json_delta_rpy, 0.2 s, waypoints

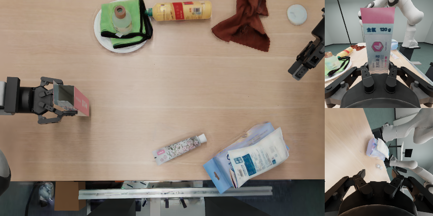R 494 -310 201, -68 51 -53, -42 32 85, 85. L 432 318 132, 0 -98 -22, -100 0 -2, 54. Camera 266 76 922, 18 -2 -98, -1 -100 2

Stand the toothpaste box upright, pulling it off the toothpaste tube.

{"right": {"position": {"x": -0.7, "y": -0.6, "z": 0.5}, "rotation": {"roll": 0.1, "pitch": 0.0, "yaw": 0.0}}, "left": {"position": {"x": 1.3, "y": 8.1, "z": -26.0}, "rotation": {"roll": -2.8, "pitch": 1.2, "yaw": -1.0}, "grip": 0.17}}
